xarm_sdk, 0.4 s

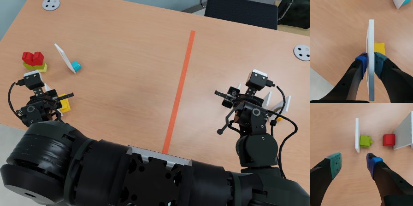R 335 -200 154, 63 -9 -77, -19 -98 -4, 32. L 206 407 120, 50 41 -76, 58 -81 -5, 5. Camera -9 -5 797, 38 9 -92, 23 -97 0
right.set_servo_cartesian([334.6, -200.0, 153.6, -176.9, -39.6, -12.9])
right.set_gripper_position(298)
left.set_servo_cartesian([205.6, 406.8, 119.8, -176.2, -40.1, 32.9])
left.set_gripper_position(45)

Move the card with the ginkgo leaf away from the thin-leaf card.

right.set_servo_cartesian([334.6, -200.2, 153.5, -176.9, -39.6, -12.9])
right.set_gripper_position(310)
left.set_servo_cartesian([216.5, 401.5, 125.9, -176.4, -39.8, 33.1])
left.set_gripper_position(0)
